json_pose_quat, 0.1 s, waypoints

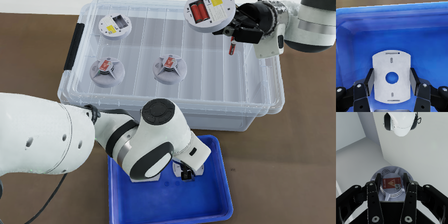R 471 -34 452, -54 72 44, -76 -64 11, 45. L 337 -22 12, 4 -24 -97, -99 -13 -1, 60. Camera 1 13 910, 50 4 -87, 7 -100 -1
{"right": {"position": [0.471, -0.034, 0.452], "rotation": [0.330, -0.459, 0.265, 0.781], "gripper": 0.045}, "left": {"position": [0.337, -0.022, 0.012], "rotation": [0.078, 0.746, -0.655, 0.094], "gripper": 0.060}}

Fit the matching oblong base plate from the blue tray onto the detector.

{"right": {"rotation": [0.331, -0.460, 0.268, 0.779], "gripper": 0.005}, "left": {"position": [0.335, -0.019, 0.043], "rotation": [0.079, 0.748, -0.653, 0.090], "gripper": 0.020}}
